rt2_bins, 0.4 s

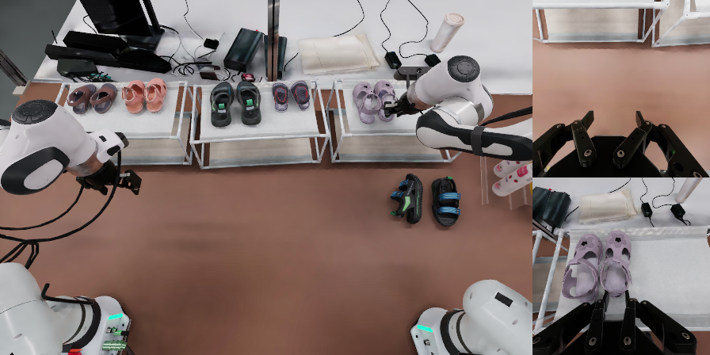R 673 -413 221, 42 3 -91, 5 -100 -1, 36. L 335 438 253, 0 0 -100, 4 -100 0, 83. Camera 6 6 1012, 46 2 -89, 3 -100 0

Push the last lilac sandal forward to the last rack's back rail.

0 128 128 128 128 128 128 149 128 128 128 128 128 128 5
